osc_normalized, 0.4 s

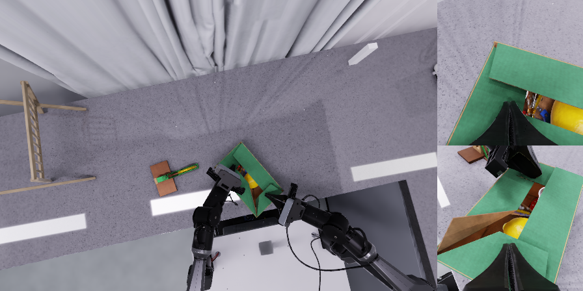R 271 -22 129, 42 67 -62, 84 -54 -1, 0. L 397 84 113, 55 -50 -67, -68 -73 -1, 0. Camera 430 129 867, 8 -1 -100, -20 -98 0

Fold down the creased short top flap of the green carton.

[0.005, 0.001, -0.041, -0.003, 0.006, 0.021, 1.00, 0.000, 0.000, 0.000, 0.000, 0.000, 0.000, 1.00]
